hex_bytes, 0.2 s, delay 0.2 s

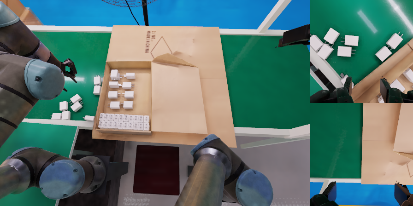R 369 323 290, 3 86 51, -100 1 4, 87. L -358 532 288, 0 100 0, 68 0 73, 46. Camera 750, -2 93 36, 100 2 0

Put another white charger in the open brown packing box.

80080080080080080000080081A84C8027FD7EA7AD
